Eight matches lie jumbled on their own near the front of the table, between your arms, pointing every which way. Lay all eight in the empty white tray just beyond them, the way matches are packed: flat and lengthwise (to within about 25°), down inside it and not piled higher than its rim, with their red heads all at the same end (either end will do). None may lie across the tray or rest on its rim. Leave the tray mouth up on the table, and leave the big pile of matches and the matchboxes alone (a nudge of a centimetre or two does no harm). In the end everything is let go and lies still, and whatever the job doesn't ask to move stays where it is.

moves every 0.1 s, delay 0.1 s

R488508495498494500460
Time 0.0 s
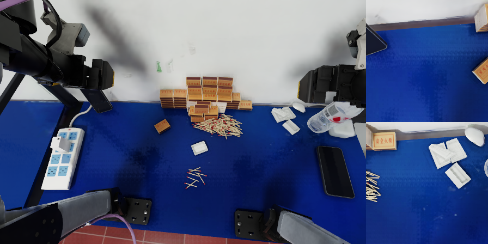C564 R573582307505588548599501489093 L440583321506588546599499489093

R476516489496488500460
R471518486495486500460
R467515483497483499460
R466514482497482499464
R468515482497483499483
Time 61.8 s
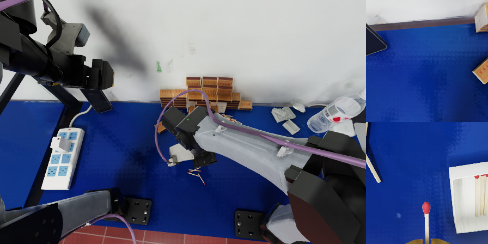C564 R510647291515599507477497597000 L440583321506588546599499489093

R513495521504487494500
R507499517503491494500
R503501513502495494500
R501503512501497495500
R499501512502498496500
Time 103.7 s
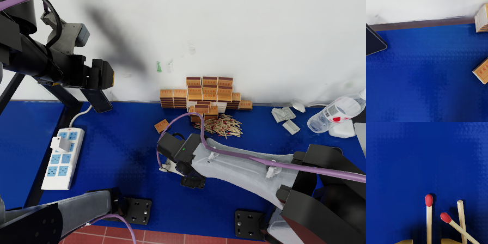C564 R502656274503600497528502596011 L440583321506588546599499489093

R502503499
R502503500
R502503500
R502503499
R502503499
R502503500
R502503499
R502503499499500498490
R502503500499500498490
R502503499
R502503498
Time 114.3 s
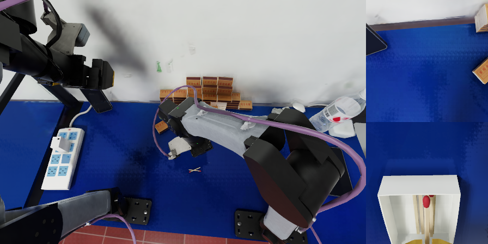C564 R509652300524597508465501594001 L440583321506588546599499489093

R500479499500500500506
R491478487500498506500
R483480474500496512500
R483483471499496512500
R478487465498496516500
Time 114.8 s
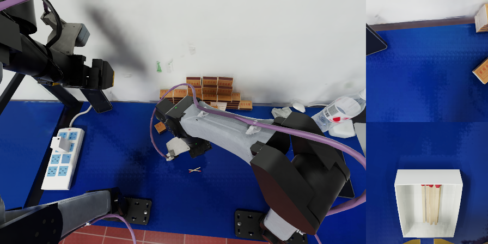C564 R507648297522597508463500593003 L440583321506588546599499489093

R475492465498497518500
R478496467498497517500
R474496472499498519500
R473496478500499520500
R474498480500499519500
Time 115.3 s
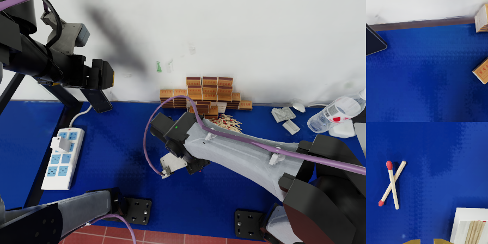C564 R502647285510599506459499591003 L440583321506588546599499489093

R475497482500498517500
R477496486500498516500
R481495491500499514500
R486498494500500511500
R488500496499500508500
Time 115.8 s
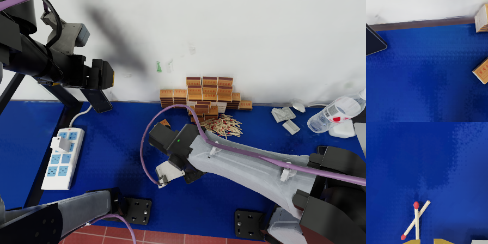C564 R498647280501600504458496590003 L440583321506588546599499489093

R490503496499499506500
R491505496498499505500
R492508495498499504500
R492509495498499504500
R492508496498499504500
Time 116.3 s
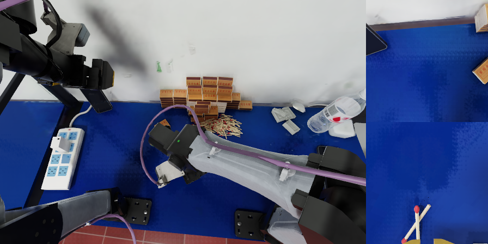C564 R498648279501600504458497591003 L440583321506588546599499489093

R492506496498499505500
R492505496498499505500
R492505496499499505500
R492505496499499505500
R492505496499499505500
R493505496499499505500
R493505496499499505500
R493505496498499504500
R493504496499499505500
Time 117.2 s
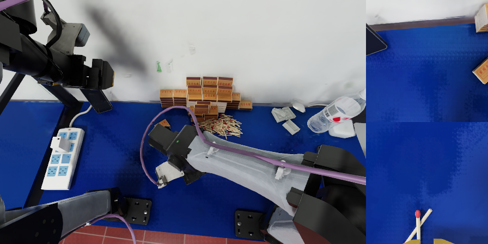C564 R498649279501600503458497591003 L440583321506588546599499489093

R492504496499499505500
R492503497499499505500
R492503496499499505500
R492503496499499505500
R492503497499499505500
R492503497499499505500
R492503496499499505500
R492503497499499505500
R492503497499500505500
R492503497499499505500
R492503497499499505500
R492503496499499505500
R492503497499499505500
R492503497499499505500
R492503497499499505500
R492503497499499505500
R492503496499499505500
R494503496499499504500
R496502497499499503500
R496501499
R497501499
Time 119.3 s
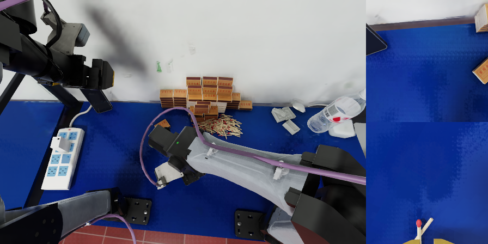C564 R497650279499600503458497591003 L440583321506588546599499489093

R497501499
R497501499
R498501499
R498501499
R498501499
R498501499
R498501499
R498500499
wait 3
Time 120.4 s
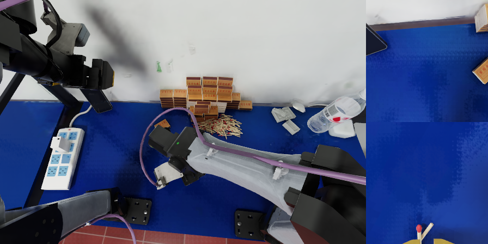C564 R496650278497600502458497591003 L440583321506588546599499489093

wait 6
R506499505501496500500
R511499509501492500500
R514499512501490500500
R511497512502493501500
R508495511502493502500
R507494510503493502500
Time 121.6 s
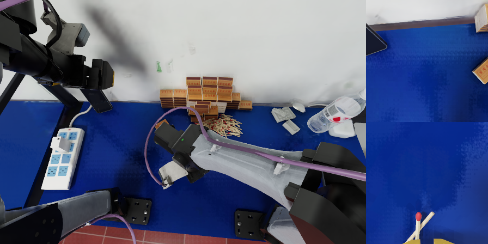C564 R499651280498600501450498587003 L440583321506588546599499489093

R508495511502493502500
R509495511502494501500
R509496510502494501500
R508495509502494501500
R507495508502495501500
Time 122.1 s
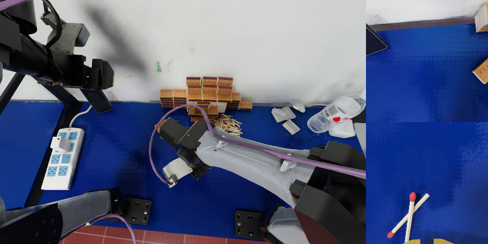C564 R502651282498600502444497583003 L440583321506588546599499489093

R505495507502497501500
R503495505
R503496505
R503495504
R503495504
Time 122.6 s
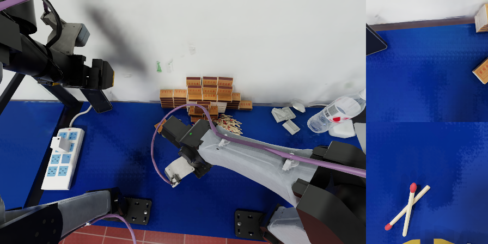C564 R503651283497600502441497581003 L440583321506588546599499489093

R503495504
R503496504
R503496504
R503496504
R503497503
R503497503
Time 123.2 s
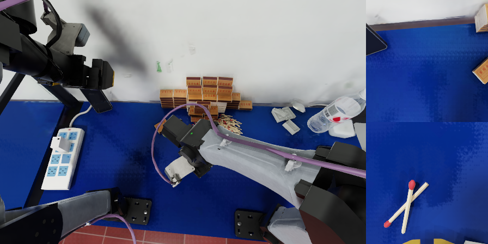C564 R503651283497600503441496580003 L440583321506588546599499489093

R502497503
R502497503
R502497503
R502497503
R502497503
R502497503
R502497503
R502498503
R502498502
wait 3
R495500496500504500500
R491500492499508500500
R488500489499511500500
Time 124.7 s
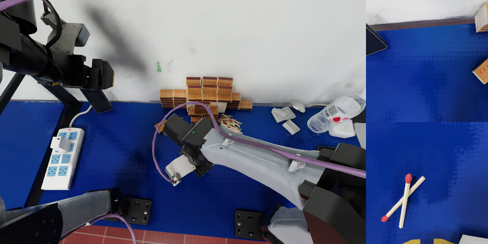C564 R503650284496600503442495581003 L440583321506588546599499489093

R489500490499509500500
R489500491499509500500
R490500493499509500500
R489500492499509499500
R488500492499508499500
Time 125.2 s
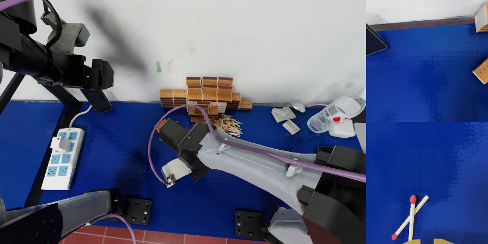C564 R501650281496600503450495587003 L440583321506588546599499489093

R488500493499508499500
R488500494499508499500
R491501495498507499500
R493501496498505498500
R495502497498503498500
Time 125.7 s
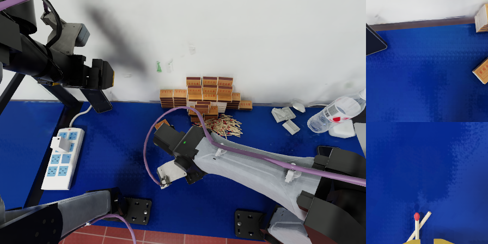C564 R498649279495600503457495590003 L440583321506588546599499489093

R495502497498502498500
R496503496498501498500
R496503497498501498500
R496503497498501498500
R496503496498501497500
R496503496498501498500
R496503497498501498500
R496503497498501497500
R496503497498501497500
R496503497498501498500
R497504496498501497500
R497504496498501497500
R497504496498501497500
R497504496498501497500
R497504496498500497500
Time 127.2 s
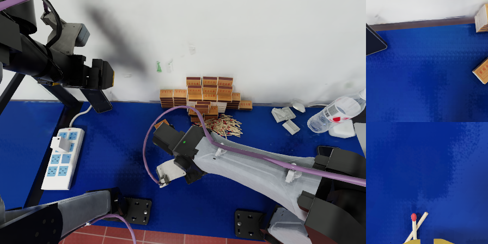C564 R497649279495600504458494591003 L440583321506588546599499489093

R498503497498500498500
R499502498
R499502498
R499502498
R498502498
R499502498
R499502498
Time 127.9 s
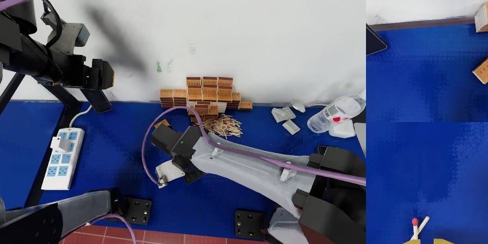C564 R497649279496600503458495591003 L440583321506588546599499489093

R500501497
R499501497
R500506495498501497508
R500510493497502496508
R501513493496502495500
R501510495497502496500
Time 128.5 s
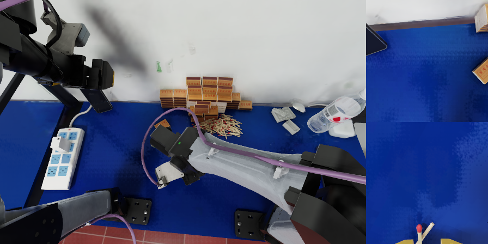C564 R497651278498600501459498591010 L440583321506588546599499489093

R501508496498501496500
R501507496498501497500
R502509496497501496500
R503510496497501496500
R503509497498501496500
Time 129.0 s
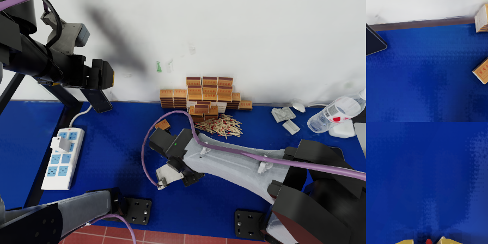C564 R497654277502600499460502591010 L440583321506588546599499489093

R502505497498500497500
R501503498
R500502498
R501502498
R501502498
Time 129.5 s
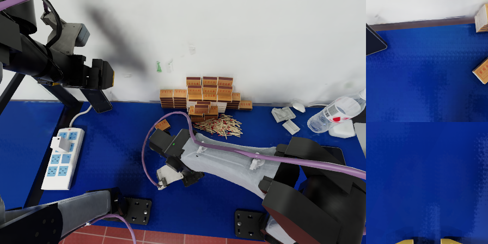C564 R498656277504600497460504591010 L440583321506588546599499489093

R501502498
R501502498
R501501498
R501501498
R501501497
R502502497
R502502497
R502502497
R502502497
R502502497
R502501497
R501501498
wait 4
R500500500500501500490
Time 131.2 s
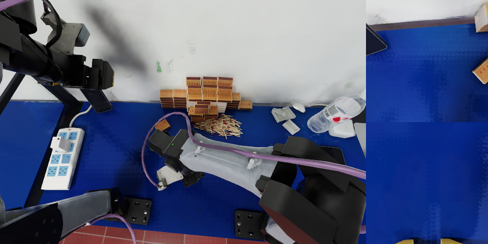C564 R498656276505600497460505591010 L440583321506588546599499489093

R500500500500501500490
hold
hold
hold
R500490500
R500480500
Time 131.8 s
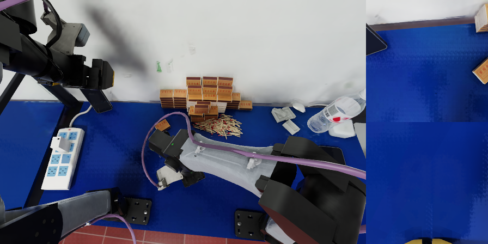C564 R498656276505600496460505592001 L440583321506588546599499489093

R503471514501501507500
R507466527501502515500
R511471533501503518500
R509478534502502518500
R504488526502499516500
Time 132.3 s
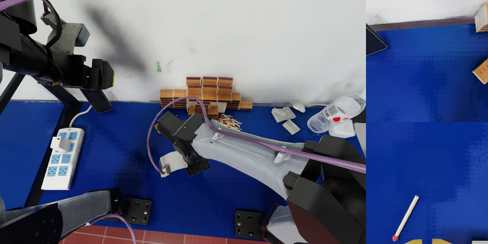C564 R501649284496600496466503594001 L440583321506588546599499489093

R498492522503497515500
R496492520504497514500
R496496517504497510500
R496499513503497507500
R496502512503497505500
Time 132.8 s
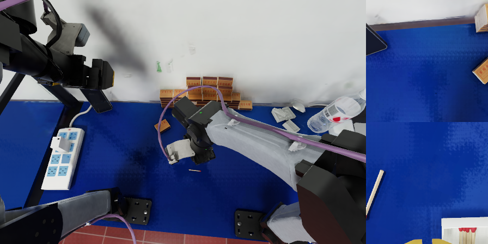C564 R502647290486599494467501594001 L440583321506588546599499489093

R497504513502497504500
R498506514501498503500
R497506514501498503500
R496503513502498504500
R495500511503498505500
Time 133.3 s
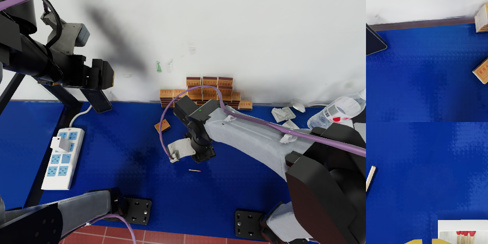C564 R503650291488599492465504594001 L440583321506588546599499489093

R496499511504499505500
R496498511504499505500
R496498510503499505500
R496498510503499504500
R496498510503499504500
R496498510503499504500
R496499509503499504500
R497499509503499504500
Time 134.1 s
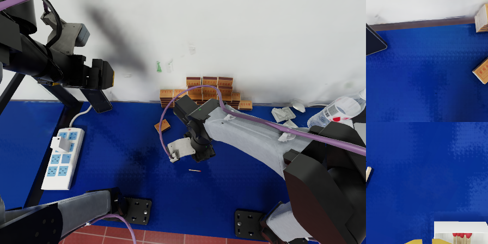C564 R503650291487599492465503594001 L440583321506588546599499489093

R497499508503499504500
R497499507503499503500
R497499507502499503500
R497499506502500503500
R497499506502500503500
R497499506502500503500
R497499506502500503500
R497499506502500503500
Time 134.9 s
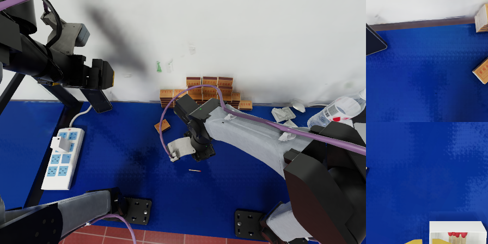C564 R503650292486599493464502593001 L440583321506588546599499489093

R498499506502500503500
R498499504
R499500502
hold
hold
